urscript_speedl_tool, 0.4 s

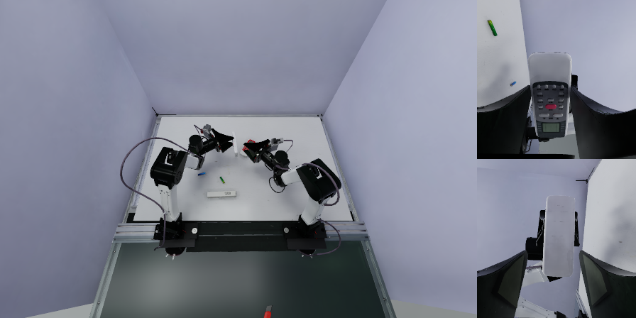R 48 776 541, -68 -6 73, 2 100 10, 66. L -31 784 589, 85 -3 53, -1 -100 -5, 50. Camera 957, 1 85 52, 100 -1 0

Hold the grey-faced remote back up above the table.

speedl(in_tool([0.000, 0.005, 0.000, -0.02, -0.01, 0.00]), a=5) # right
rq_move(77) # right
speedl(in_tool([-0.001, 0.002, 0.000, 0.00, -0.01, 0.00]), a=5) # left
rq_move(230) # left
